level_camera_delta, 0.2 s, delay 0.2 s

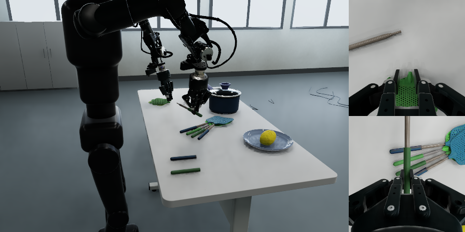R 87 396 1138, -6 97 25, 87 -7 49, 13. L -26 475 1586, 25 96 -11, -41 1 -91, 27. Camera 509, 0 35 94, 100 0 0

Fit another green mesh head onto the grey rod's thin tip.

R500500500500500500487 L500509500500501500501
